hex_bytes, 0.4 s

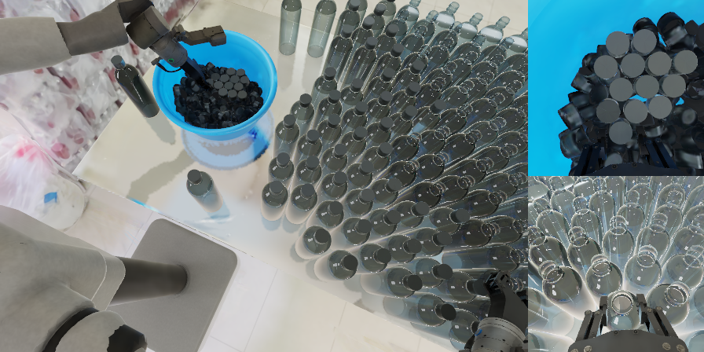R 463 571 -14, 69 54 48, 57 0 -82, 35. L -174 726 564, 35 93 15, 41 0 -91, 36. Camera 788, 0 94 34, 100 0 0

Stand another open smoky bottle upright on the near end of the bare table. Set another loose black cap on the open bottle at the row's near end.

7F880380380080080085E800800800800800800821
